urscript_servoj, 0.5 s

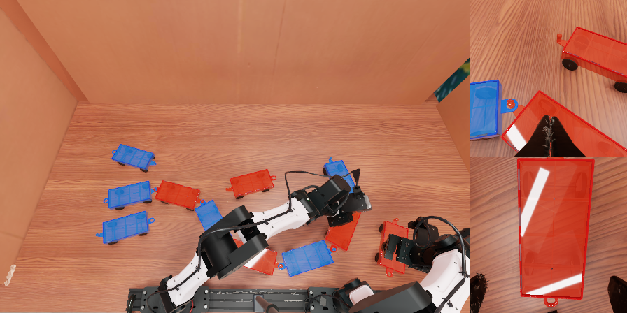R joints -60 69 44 -56 -10 -39, 127 -422 95, 23 -5 -97, -36 -93 -3, 97. L joints -60 127 90 -2 22 16, 249 -297 106, 4 -82 -57, -100 -7 3, 0. Camera 17 54 890, 48 2 -88, 1 -100 -2
servoj([-1.0523, 1.2046, 0.7652, -0.9705, -0.1771, -0.6876]) # right
rq_move(2) # right
servoj([-1.0415, 2.2190, 1.5753, -0.0351, 0.3819, 0.2788]) # left
rq_move(255) # left

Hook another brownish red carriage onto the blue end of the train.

servoj([-1.0974, 1.1769, 0.7136, -0.9257, -0.1935, -0.7286]) # right
rq_move(0) # right
servoj([-1.0420, 2.2702, 1.6229, -0.0010, 0.3928, 0.2956]) # left
